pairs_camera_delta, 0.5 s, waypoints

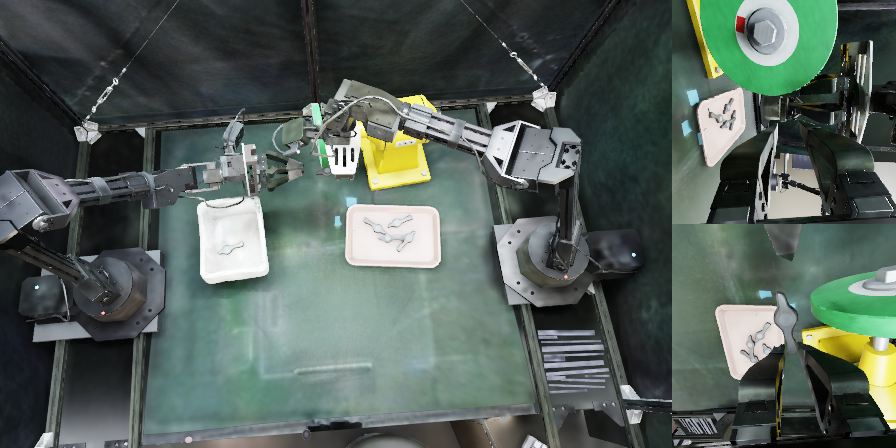R 16 -116 953, -2 41 91, -2 -91 41, 13. L -77 -114 945, 98 -12 17, 11 -39 -92, 22. Camera 1044, -1 -32 -95

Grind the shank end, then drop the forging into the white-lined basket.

R: position x=-5 y=-6 z=-9 rotation rx=+1.2 ry=-1.5 rz=+0.9 grip=-13 | L: position x=+7 y=+4 z=-4 rotation rx=+0.3 ry=+3.3 rz=-0.7 grip=+1
